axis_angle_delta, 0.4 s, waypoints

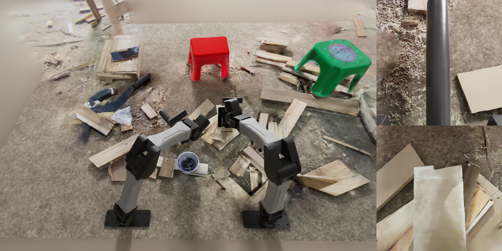R 451 -162 83, 68 6 -73, 3 -100 -5, 61. L 389 65 53, 57 40 -72, 62 -78 6, 29. Camera -154 13 986, 55 2 -83, 1 -100 -2

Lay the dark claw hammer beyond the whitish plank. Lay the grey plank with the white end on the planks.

right position: -0.7 -0.3 -2.5; rotation: -0.63 0.73 -0.26 3.0; gripper: 4.9
left position: -1.2 0.8 -3.0; rotation: 0.73 0.68 0.12 4.3; gripper: 1.0
